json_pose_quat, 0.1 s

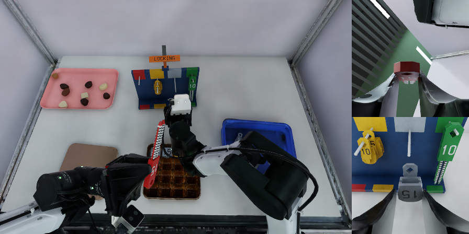R 423 -23 122, 100 7 -3, 7 -100 3, 31. L 131 26 356, -15 -92 35, 63 -37 -69, 26. Camera 27 -23 737, 49 1 -87, 1 -100 0
{"right": {"position": [0.423, -0.023, 0.122], "rotation": [0.016, -0.718, -0.036, -0.695], "gripper": 0.031}, "left": {"position": [0.131, 0.026, 0.356], "rotation": [0.235, 0.249, 0.511, -0.788], "gripper": 0.026}}

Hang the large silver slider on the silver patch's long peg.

{"right": {"position": [0.430, -0.021, 0.130], "rotation": [0.024, -0.712, -0.027, -0.701], "gripper": 0.019}, "left": {"position": [0.130, 0.026, 0.356], "gripper": 0.000}}
